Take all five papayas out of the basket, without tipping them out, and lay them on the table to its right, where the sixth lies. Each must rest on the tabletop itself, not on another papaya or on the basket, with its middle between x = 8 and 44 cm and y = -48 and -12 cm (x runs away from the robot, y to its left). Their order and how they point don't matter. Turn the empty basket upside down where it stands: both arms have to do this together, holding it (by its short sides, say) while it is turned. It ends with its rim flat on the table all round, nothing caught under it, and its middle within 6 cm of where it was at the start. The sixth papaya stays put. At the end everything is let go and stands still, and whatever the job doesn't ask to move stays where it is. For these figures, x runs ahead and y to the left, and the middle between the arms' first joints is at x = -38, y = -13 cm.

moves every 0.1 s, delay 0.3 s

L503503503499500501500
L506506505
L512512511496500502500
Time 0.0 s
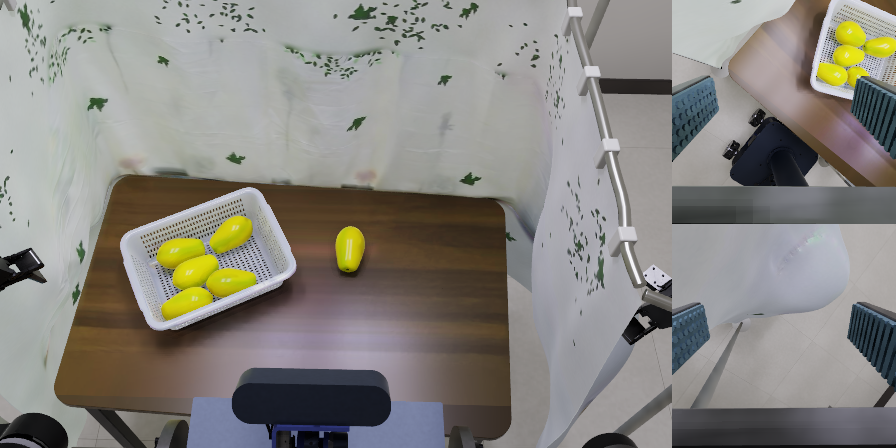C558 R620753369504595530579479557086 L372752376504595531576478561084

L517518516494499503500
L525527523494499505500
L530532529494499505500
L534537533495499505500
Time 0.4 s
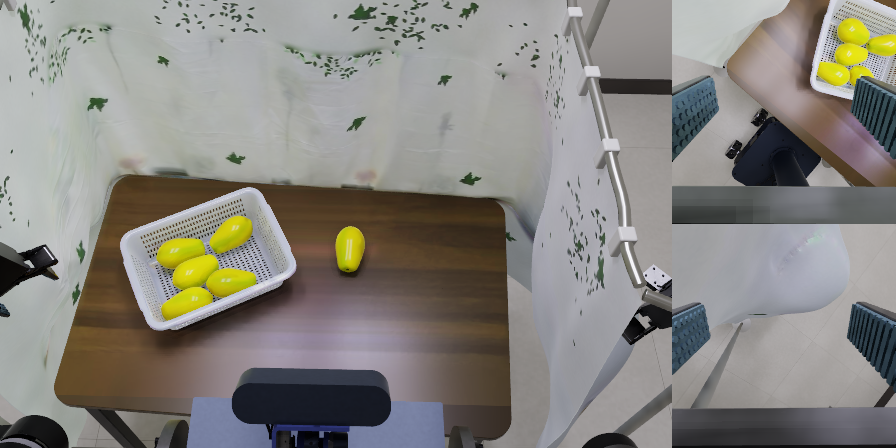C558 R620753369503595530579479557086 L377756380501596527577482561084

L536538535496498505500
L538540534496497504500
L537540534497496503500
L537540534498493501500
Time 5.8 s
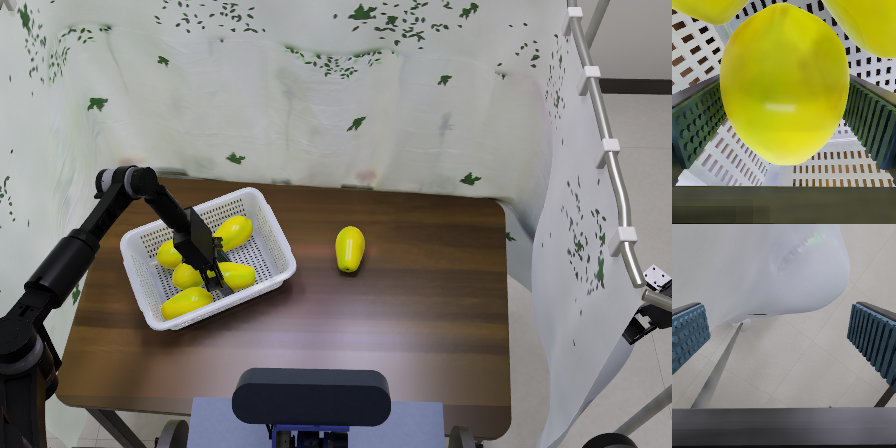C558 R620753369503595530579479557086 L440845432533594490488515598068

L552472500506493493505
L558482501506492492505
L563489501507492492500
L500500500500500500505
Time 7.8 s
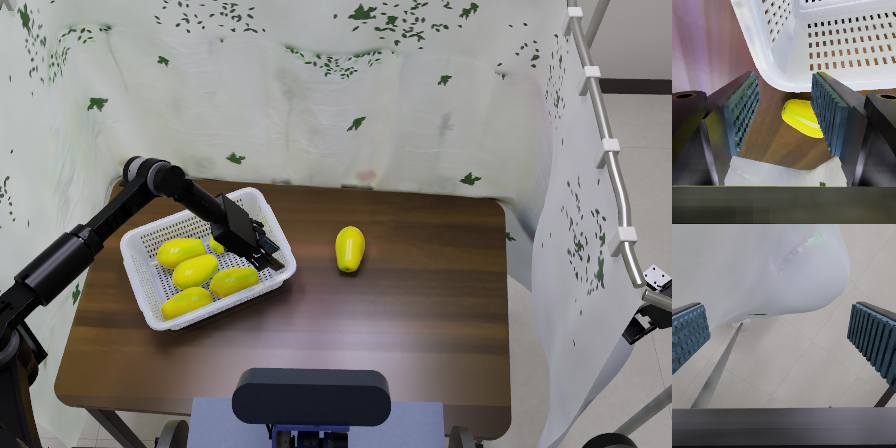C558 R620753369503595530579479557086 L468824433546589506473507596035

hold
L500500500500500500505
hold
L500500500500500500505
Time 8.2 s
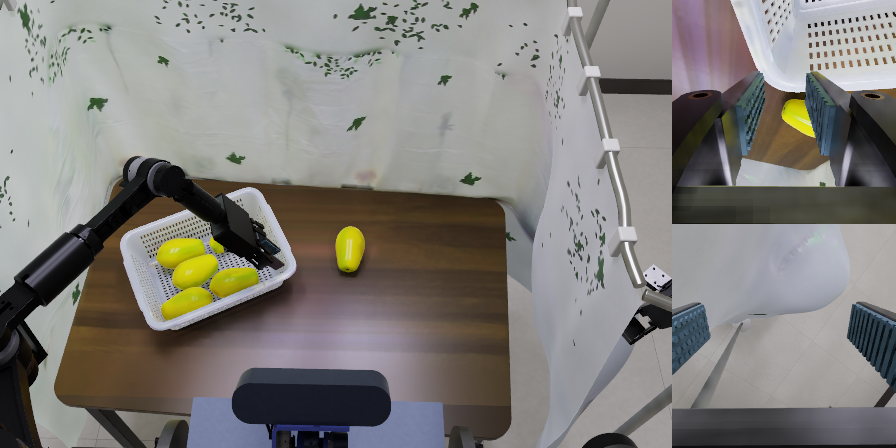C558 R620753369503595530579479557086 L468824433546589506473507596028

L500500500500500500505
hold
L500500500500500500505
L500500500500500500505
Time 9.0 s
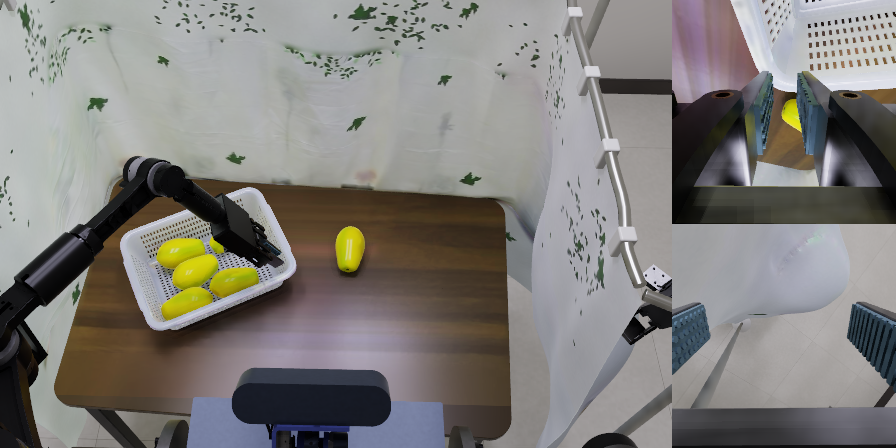C558 R620753369503595530579479557086 L468824433546589506473507596016

L500500500500500500505
L500500500500500500505
hold
L500500500500500500505
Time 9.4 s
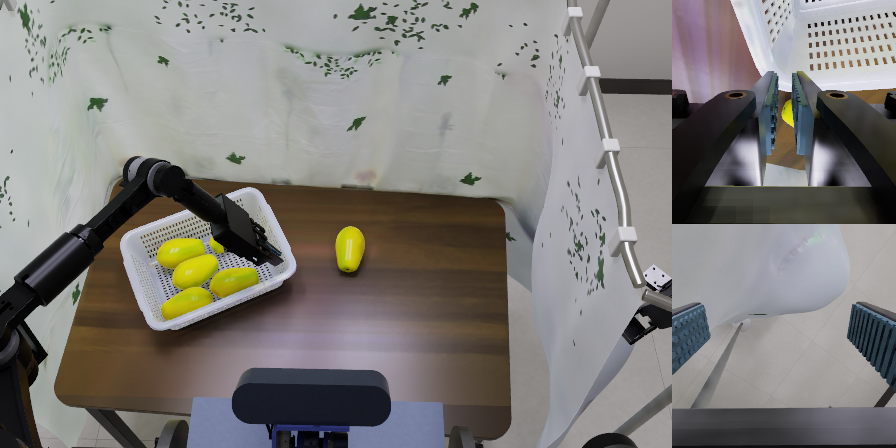C558 R620753369503595530579479557086 L468824433546589506473507596009

L500500500500500500505
hold
L500500500500500500505
hold
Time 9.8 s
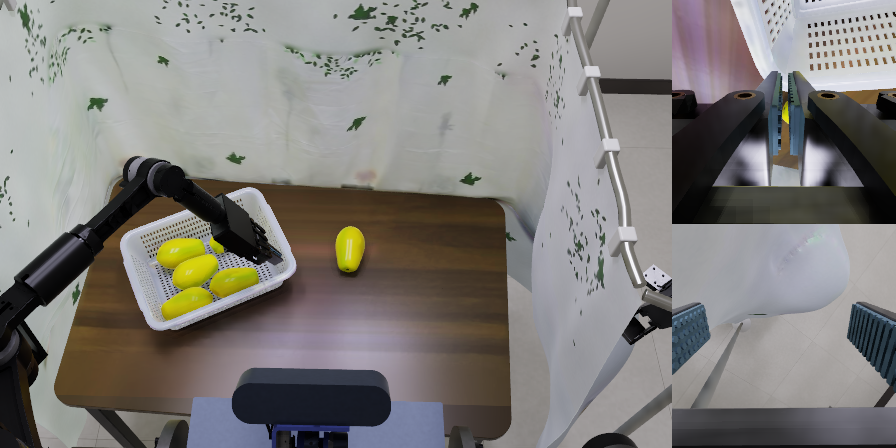C558 R620753369503595530579479557086 L468824433546589506473507596003

hold
L494501500499500501540
L489501500499501501540
L477503501497502503540
L465505501496502505540
L457510501495503506540
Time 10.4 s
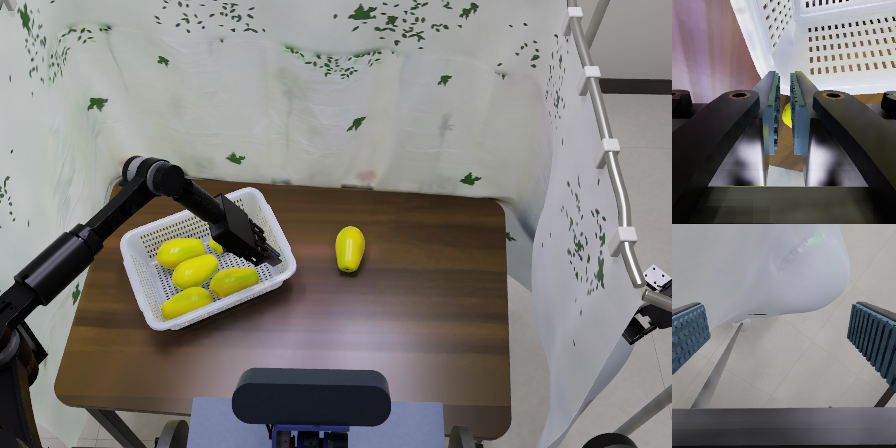C558 R620753369503595530579479557086 L467824433545589505474507596017

L449514502494504508531
L455515501494503507516
L463515502495503505506
L476511501497502504500
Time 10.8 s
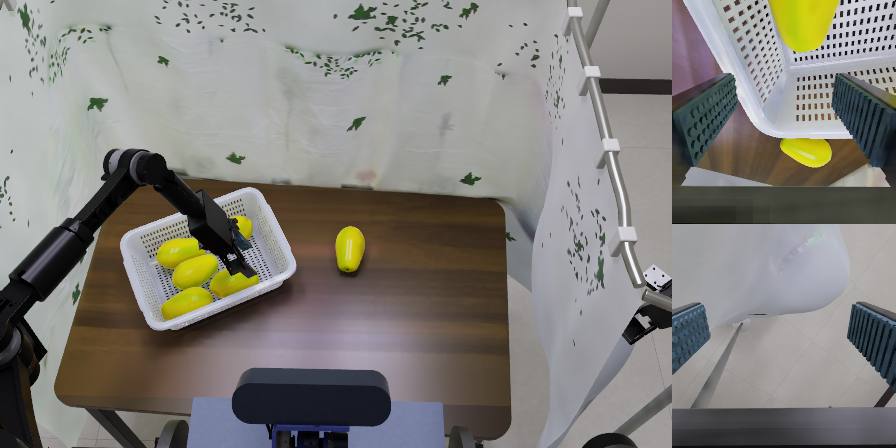C558 R620753369503595530579479557086 L450828434537593497478512597069

L487506500498501502500
L494503500
hold
hold
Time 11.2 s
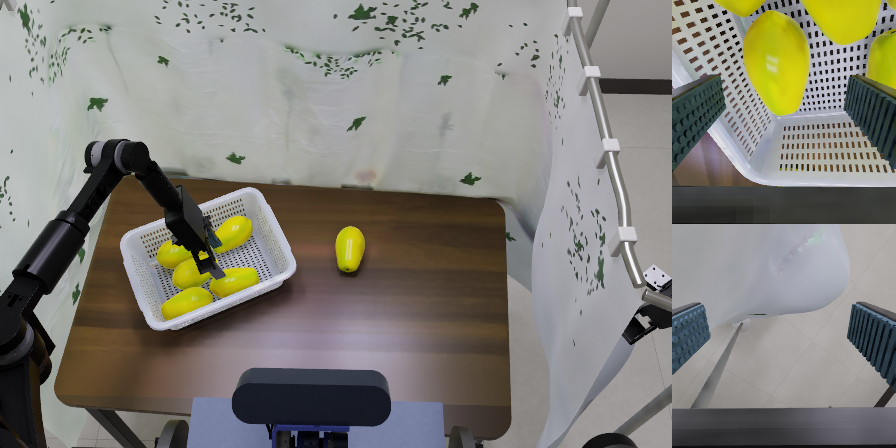C558 R620753369503595530579479557086 L437832435530595492481515597078

hold
L501504499500498500500
L502509498499496500500
L504520496499495499500
L506528494499494499500
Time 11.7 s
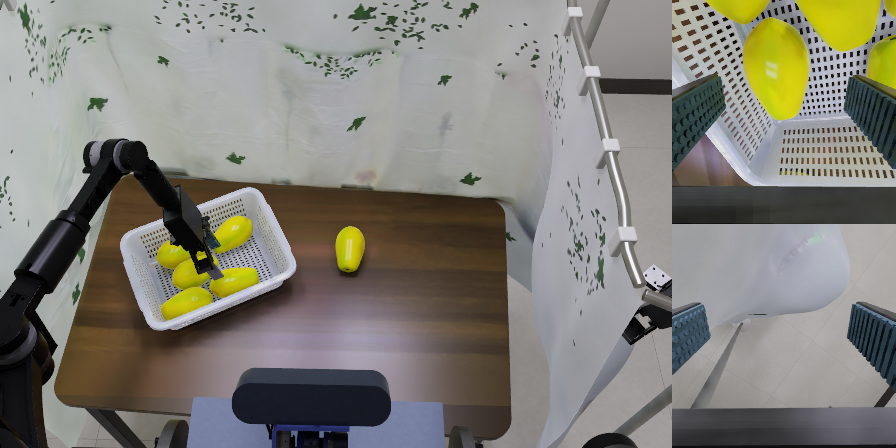C558 R620753369503595530579479557086 L436833435530595490481516597078

L507529495499496499500
L508527497
L506522500
L504517503
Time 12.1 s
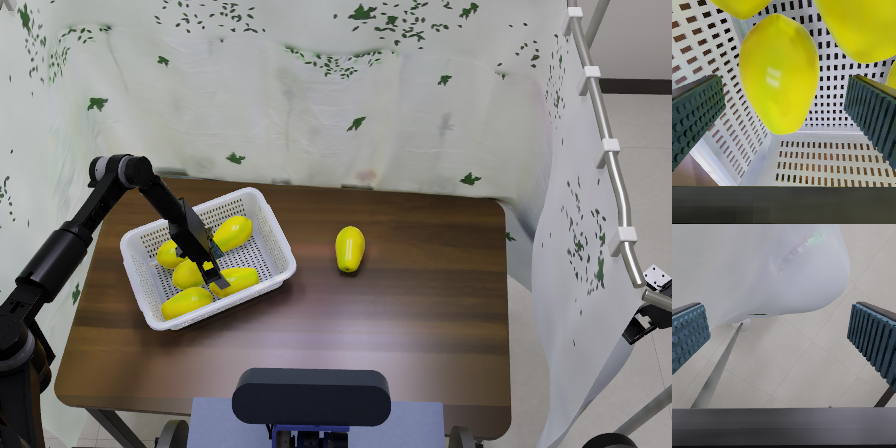C558 R620753369503595530579479557086 L438842433532594491474518595078

L503513503501499501500
L503511503
L501506502501500500495
L502501500500501500495
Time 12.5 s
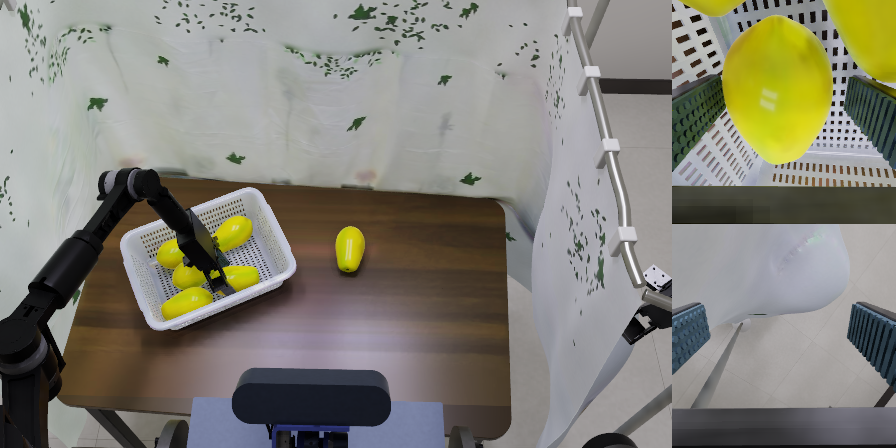C558 R620753369503595530579479557086 L440851434532594492473518595078

L500500500500500500495
L499500500500500500490
L501500500500500500490
L500500500500500500490
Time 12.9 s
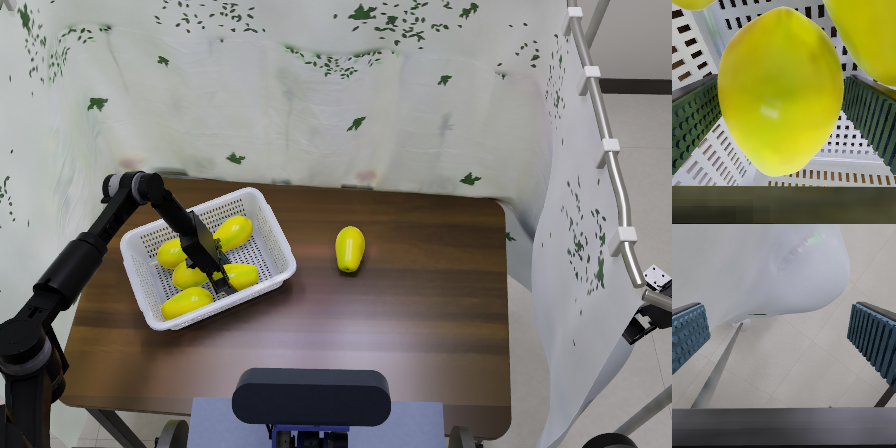C558 R620753369503595530579479557086 L441853434532595493473517595074

L500500500500500500490
L500500500500500500495
L500500500500500500495
L500500500500500500495
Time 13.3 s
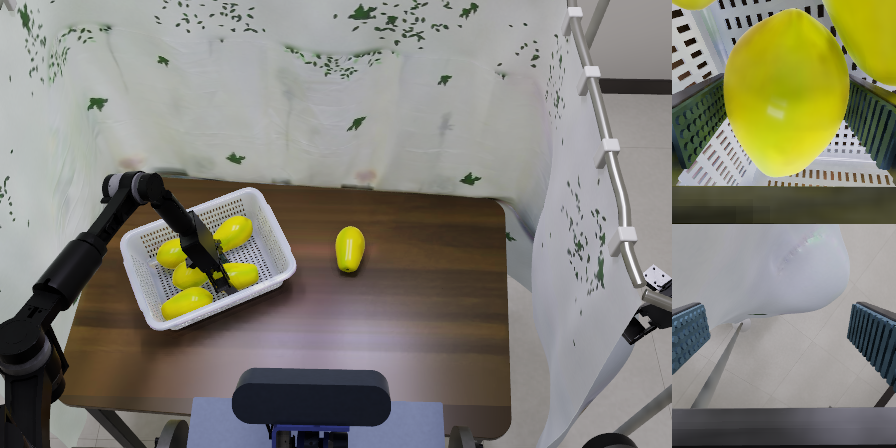C558 R620753369503595530579479557086 L441853435532595493472517595068

L500500500500500500505
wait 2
L500494500
L500487500
L500472500
L500460500
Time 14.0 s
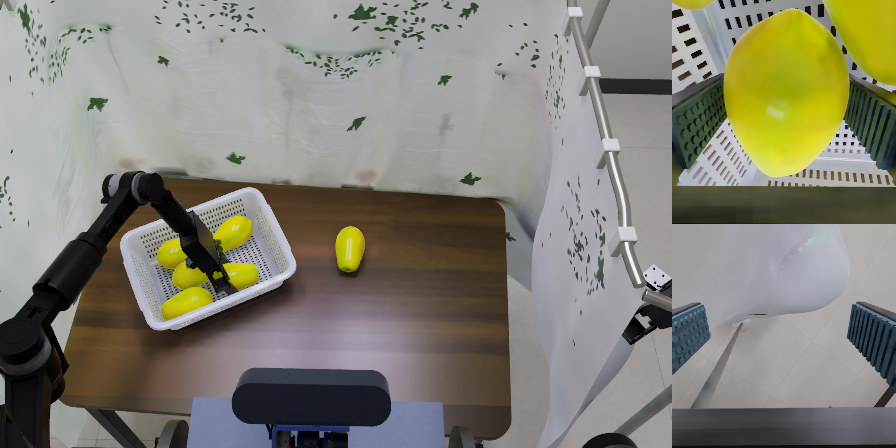C558 R620753369503595530579479557086 L441853434532595492473517595068

L508456501501499499500
L516456501502498497500
L534464501505496495500
L551472501507495494500
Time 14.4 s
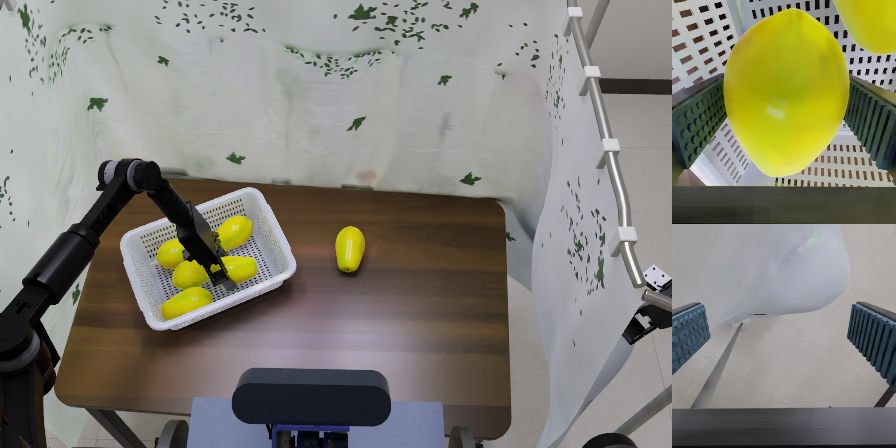C558 R620753369503595530579479557086 L441841433532595492472517595068

L558482501507494492500
L561489500508494492500
L562495500508494492500
L562498500507494492500
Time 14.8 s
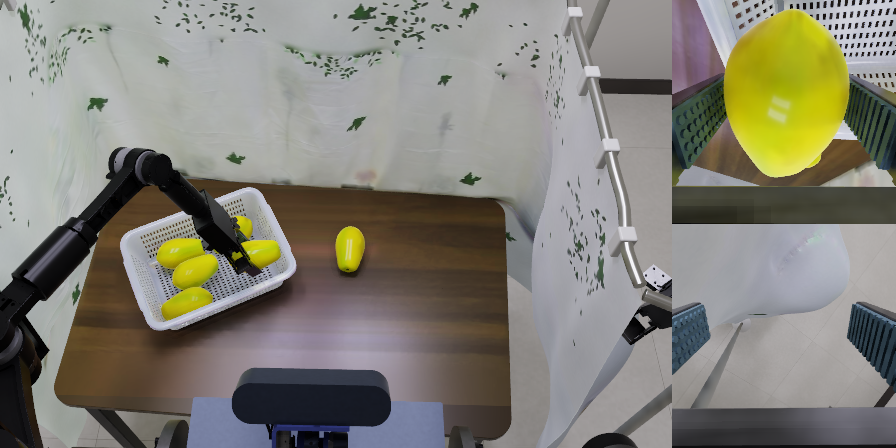C558 R620753369503595530579479557086 L459826434539592502467512594068

L562501499507494492500
L563502499508494492500
L563506499508494492500
L563510498508494493500
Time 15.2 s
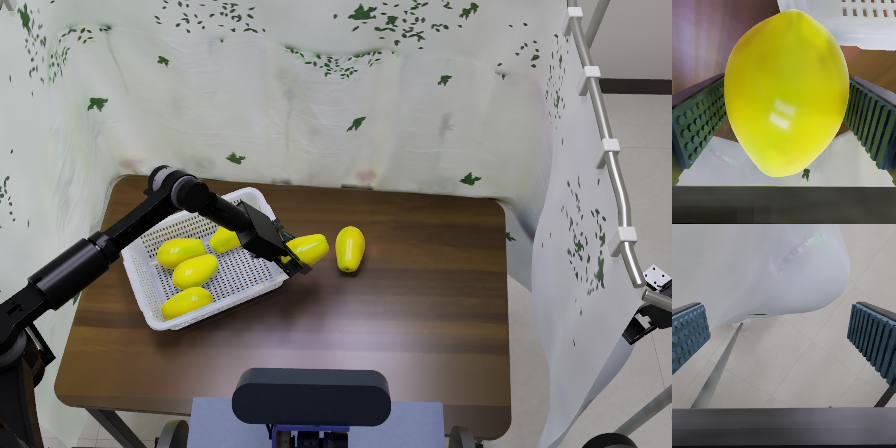C558 R620753369503595530579479557086 L482823434549586515459508591068

L563513498508494493500
L563516497508495492500
L561518497507495492500
L561520497508495493500
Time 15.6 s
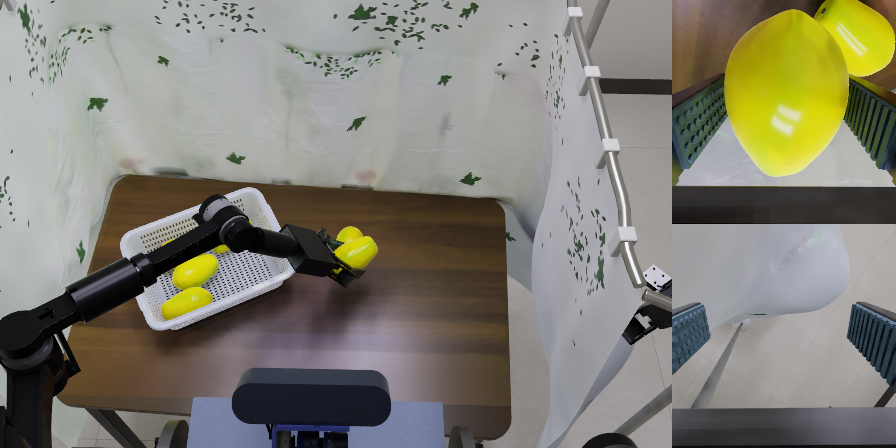C558 R620753369503595530579479557086 L509826433556577529450503586068

L554520498507495494500
L546520499505496495500
L533524501503498497500
L522527504
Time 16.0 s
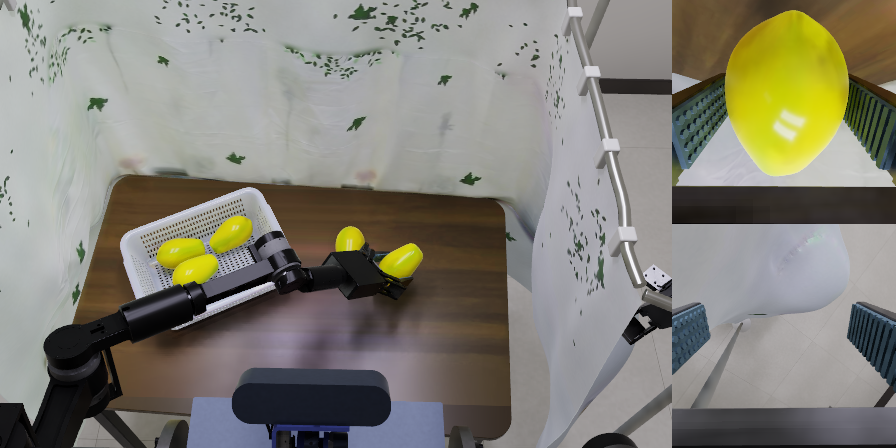C558 R620753369503595530579479557086 L537835433562565545441501581068

L514521504
L507516505
L507511501
L503510503
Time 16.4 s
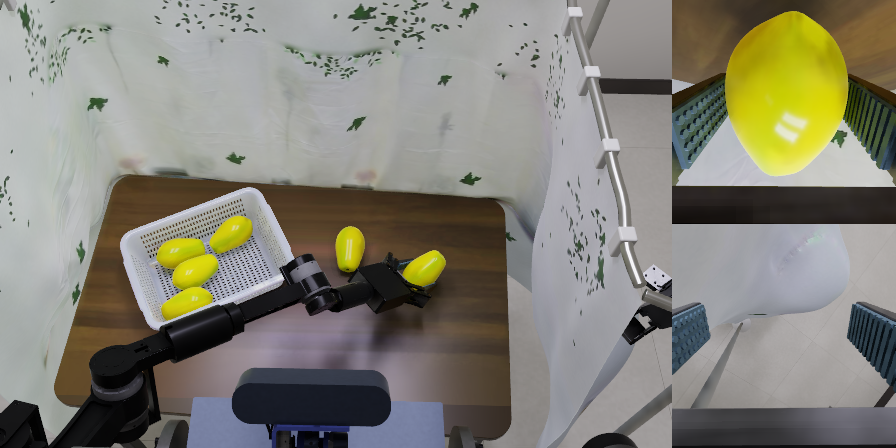C558 R620753369503595530579479557086 L549845434563560549439499579068

L503505501500500499518
L502501499500500499518
L501500499500500500515
L500500500500500500507
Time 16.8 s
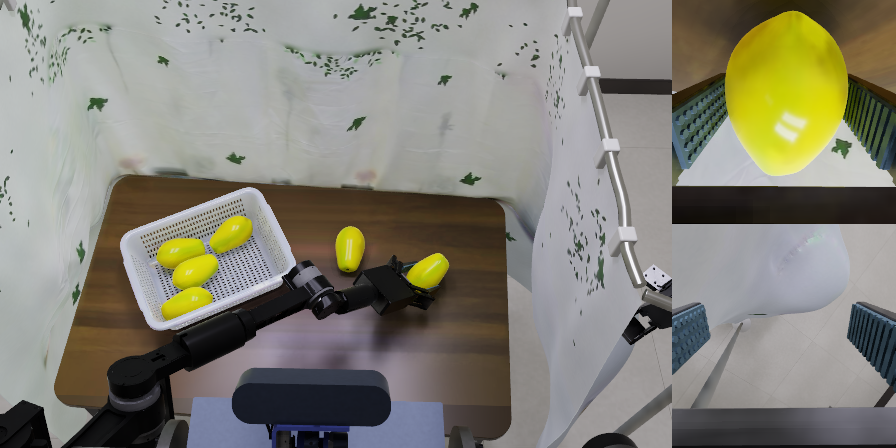C558 R620753369503595530579479557086 L552849436563560549439500579069

hold
hold
hold
hold
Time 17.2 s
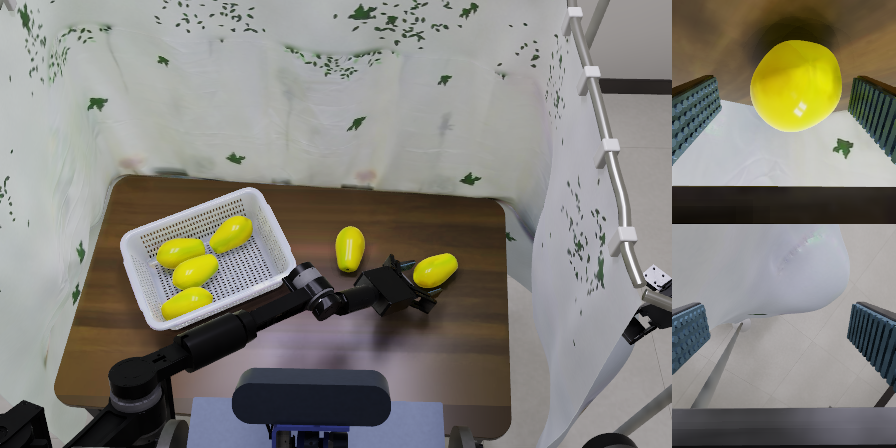C558 R620753369503595530579479557086 L552849435563560549439500579082

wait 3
L497494498
L495488496
L486478494500500502500
L476468496500500503500
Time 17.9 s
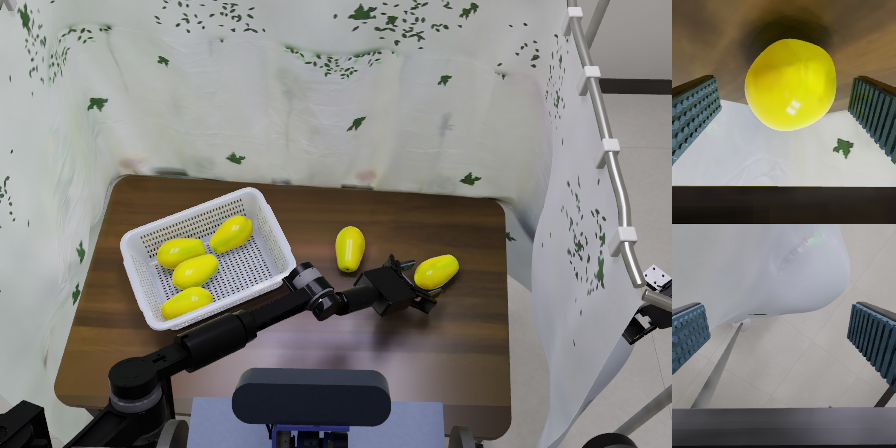C558 R620753369503595530579479557086 L552849434564560549439501579082

L461469502499500506500
L446475511497497509500
L441476514497497510500
L437480517497497511500
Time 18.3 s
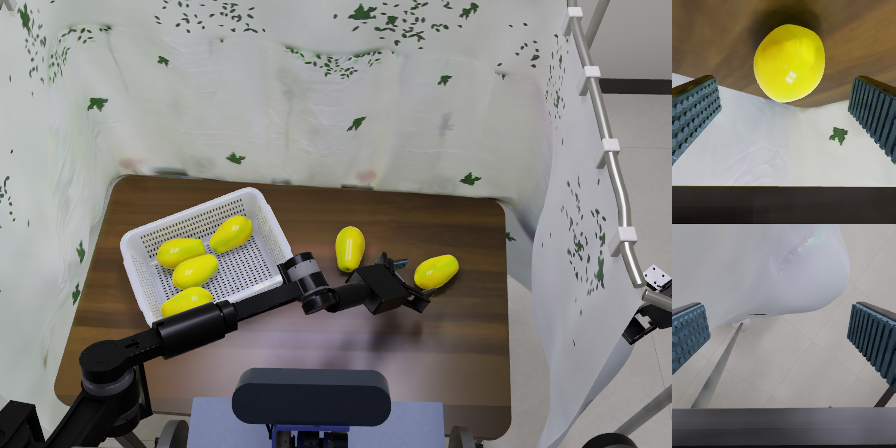C558 R620753369503595530579479557086 L545839432562563548439500579082

L438481516497497511500
L435485517496496511500
L436487517496496511500
L435491516496496511500
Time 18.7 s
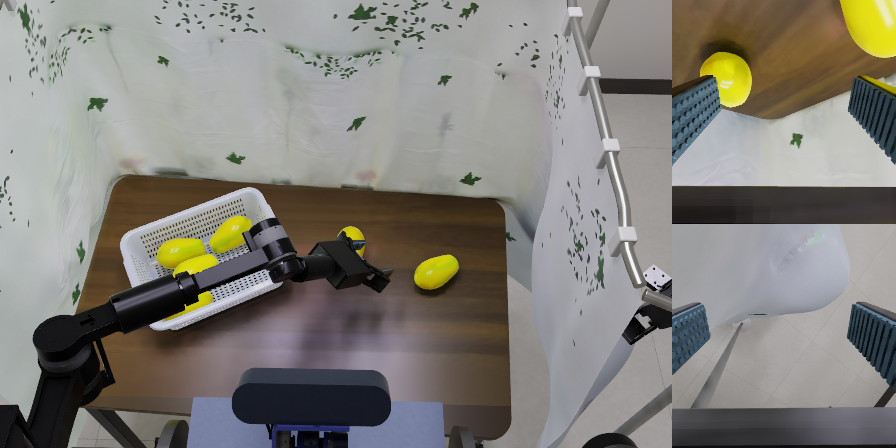C558 R620753369503595530579479557086 L520830438549574547436493577082

L436495515497497511500
L435498516497497511500
L435500516496496510500
L436501516496496510500
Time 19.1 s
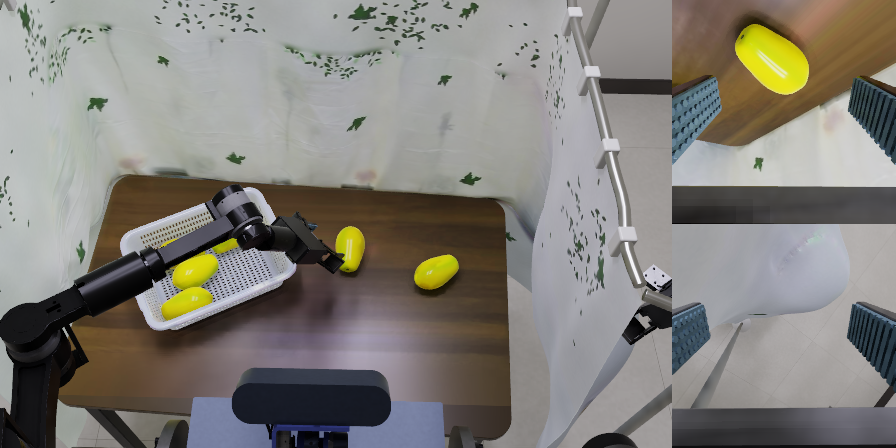C558 R620753369503595530579479557086 L492826445533583545434486574082

L437507515496497511500
L438512514496497511500
L446515513497497509500
L455518510497497508500
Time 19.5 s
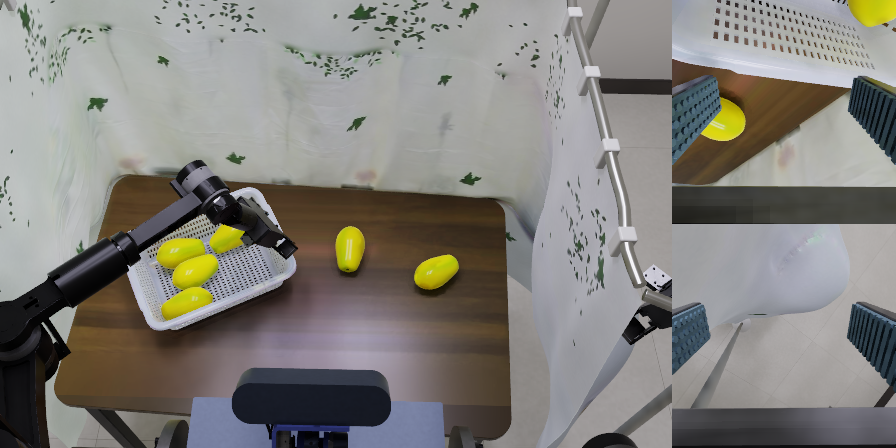C558 R620753369503595530579479557086 L465826453517589542434479572082

L470514507498498506500
L483508504499499503500
L493504502
L498501501
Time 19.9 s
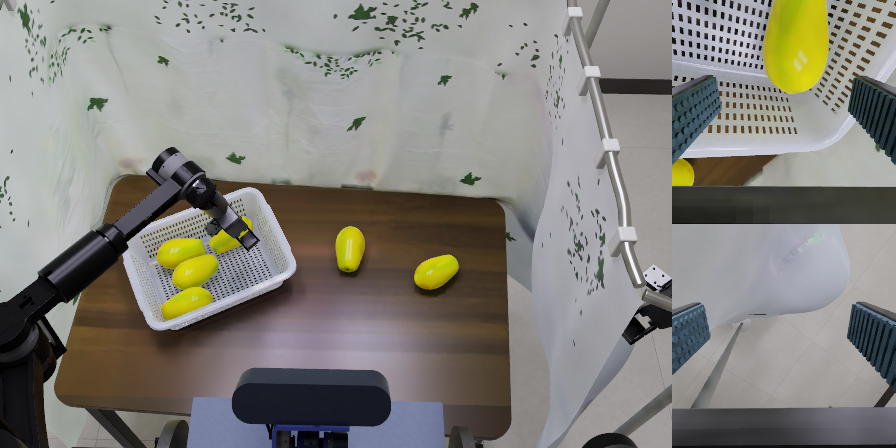C558 R620753369503595530579479557086 L443832459503592539434472570082

hold
hold
hold
L499505501500501500500
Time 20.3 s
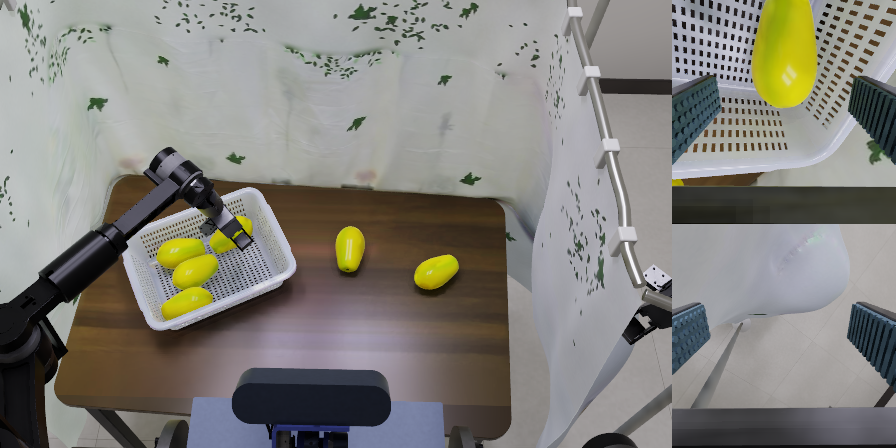C558 R620753369503595530579479557086 L440833460501592538435472570082

L498510502500503499500
L496520505500504497500
L495529507501505496500
L497529508501503497500
L500528509
L503522506
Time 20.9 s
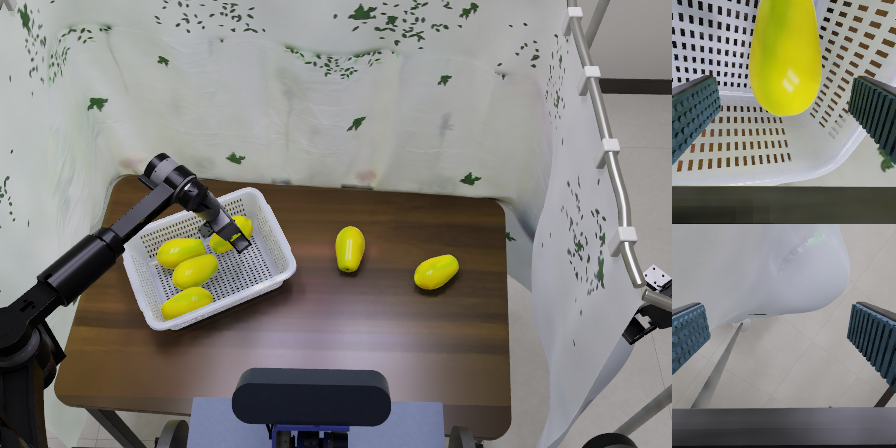C558 R620753369503595530579479557086 L440839462506592539438473574082

L507516501499500499500
L507513500
L505511499
L503506499500500500495
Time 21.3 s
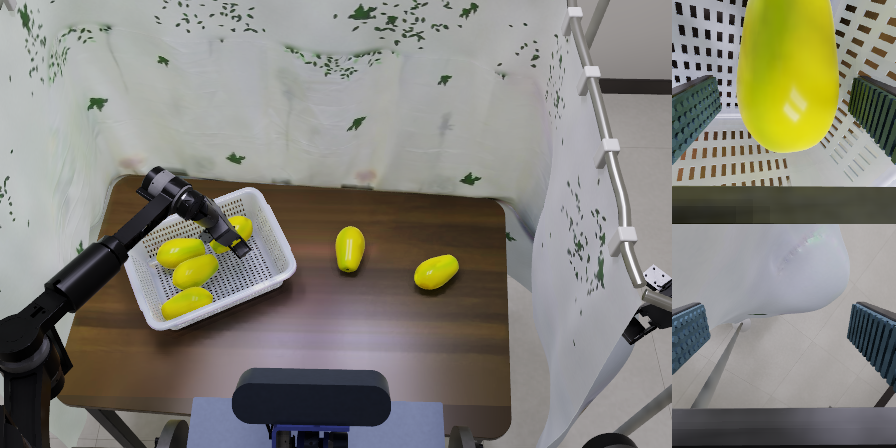C558 R620753369503595530579479557086 L440850465508592539438474574082

L501502500499500500495
L500500500500500500495
L501500500500500500490
L501500500500501500490
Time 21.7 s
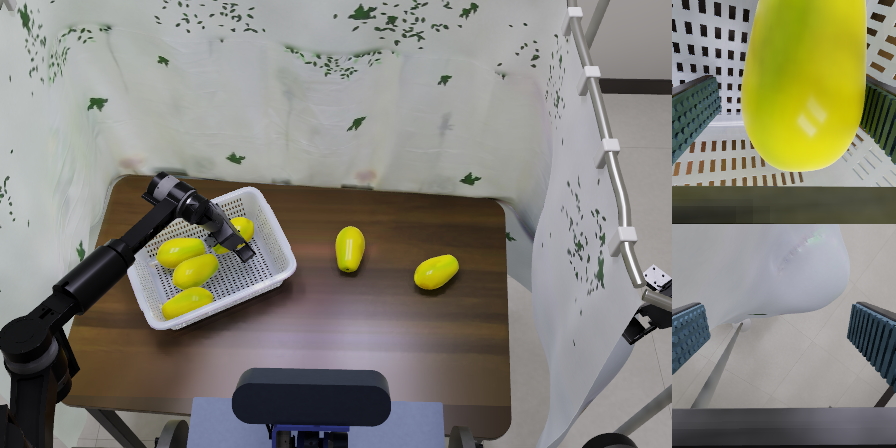C558 R620753369503595530579479557086 L441854465509592538438475575081

L500500500500500500490
L499500500500500500490
L501500500500500500490
L501500500500500500495
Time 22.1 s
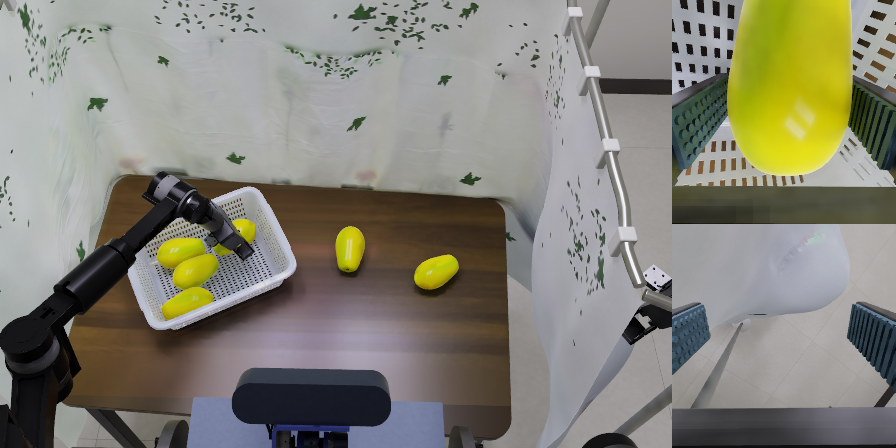C558 R620753369503595530579479557086 L442854465509592538439475575068

L499500500500500500495
L499500500500500500495
L500500500500500500505
hold
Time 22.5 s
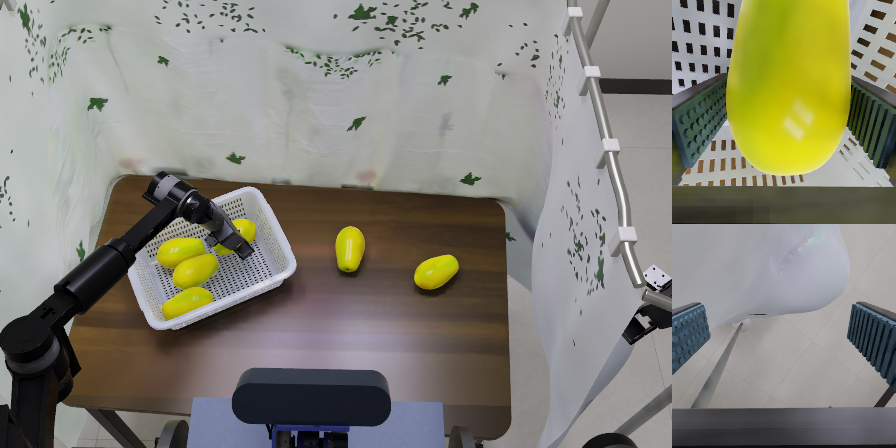C558 R620753369503595530579479557086 L442854465509592538439475575066

hold
L500493500
L500486500
L500471500
L500459500
L501453501
L503451500
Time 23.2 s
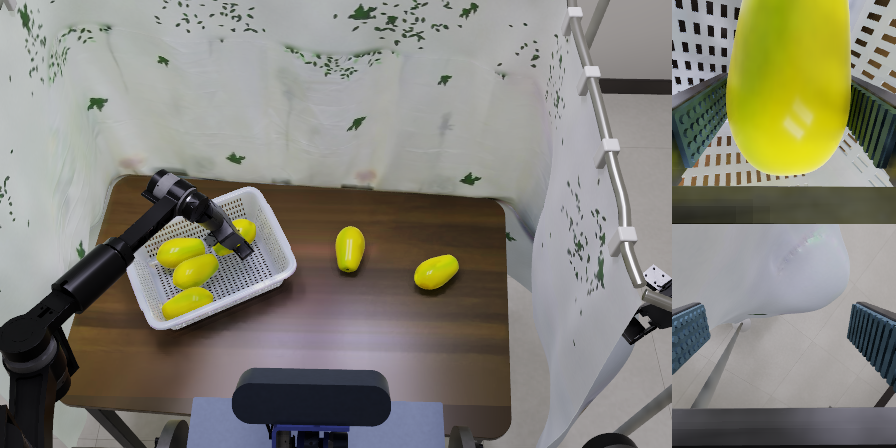C558 R620753369503595530579479557086 L442850464509593537439476575066

L524461495502498496500
L544470492504496492500
L555483489505497491500
L560492487505496491500
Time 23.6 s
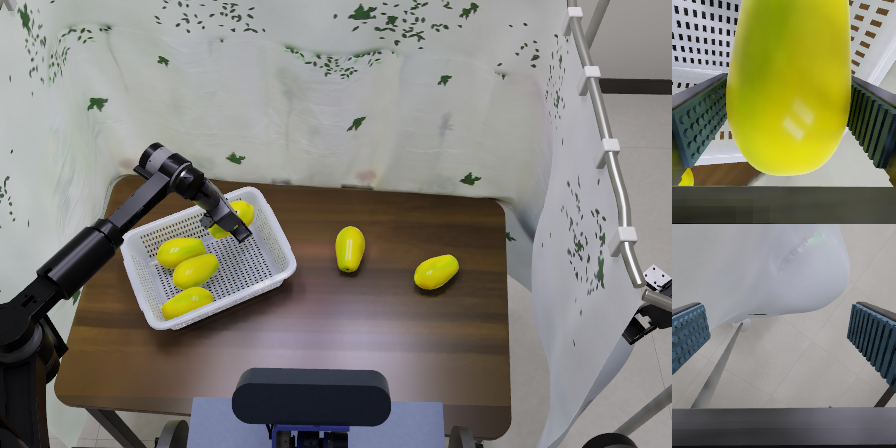C558 R620753369503595530579479557086 L443833464508593537439475575066

L563497485504496490500
L564500485504497490500
L563503485505496491500
L563506485505496491500
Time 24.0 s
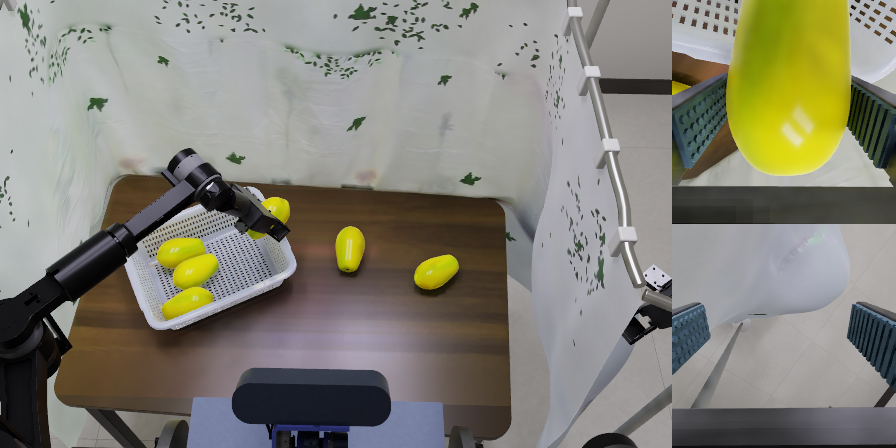C558 R620753369503595530579479557086 L464823459518588544430480569066

L563511485505497490500
L563515484505496490500
L560519485504496490500
L561522485505497490500
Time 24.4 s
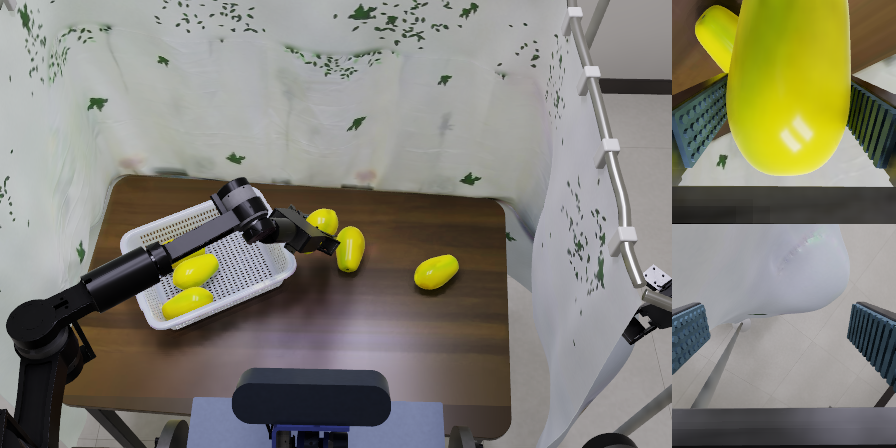C558 R620753369503595530579479557086 L495825451529580552422488562066

L555523486504497492500
L547522490504497493500
L534526496502499496500
L520529505501500499500
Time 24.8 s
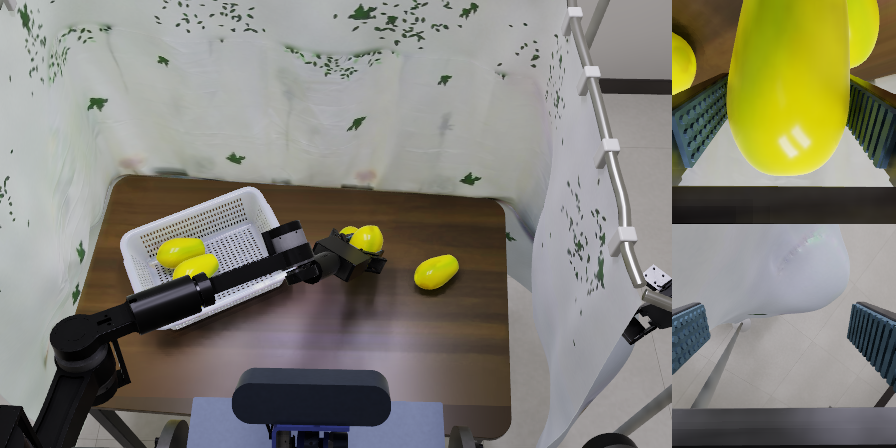C558 R620753369503595530579479557086 L520834445537572559417497555066

L511524505
L504518505
L505513503
L502511504
